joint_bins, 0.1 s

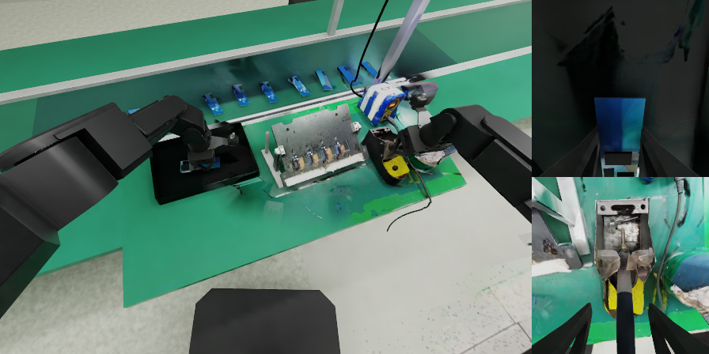R joints -32 42 40 -71 -52 -1 63, 610 -360 117, 30 6 -95, 22 -98 0, 55. L joints 49 -17 -60 36 17 -57 -46, 608 201 21, -1 -1 -100, -98 -18 1, 37. Torso joints 0. Base. Camera 218 29 630, 49 -2 -87, 1 -100 3

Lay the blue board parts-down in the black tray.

128 128 128 128 128 128 128 144 128 128 128 128 128 128 128 0 128 128 128 128
